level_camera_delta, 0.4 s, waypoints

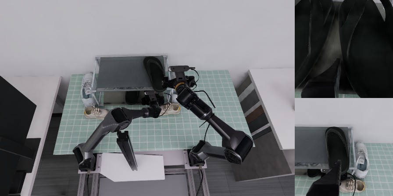R 146 675 502, -3 58 81, 100 0 4, 98. L 42 1016 587, -5 63 78, 100 -2 8, 99. Camera 1040, 1 87 50, 100 -1 0

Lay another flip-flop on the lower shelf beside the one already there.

R500500500500500500501 L498461445500502502501
